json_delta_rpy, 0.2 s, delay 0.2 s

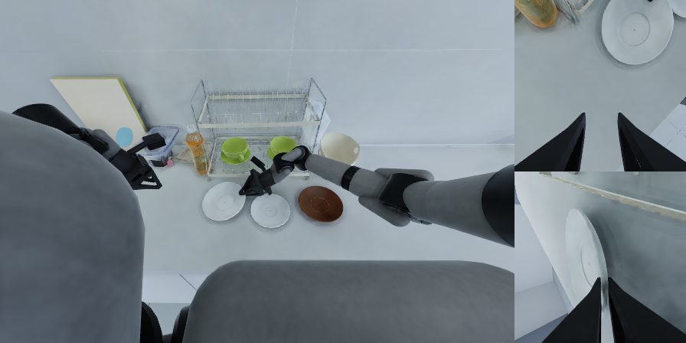R 463 117 39, -11 81 -58, 21 -55 -81, 7. L 400 355 171, 21 -31 -93, -74 -67 7, 34. Base. Camera 63 61 563, 70 1 -72, 0 -100 0

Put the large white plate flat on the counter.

{"right": {"position": {"x": 0.0, "y": -1.2, "z": -1.0}, "rotation": {"roll": -0.3, "pitch": 0.1, "yaw": 0.0}, "grip": 0.38}, "left": {"grip": 0.38}}
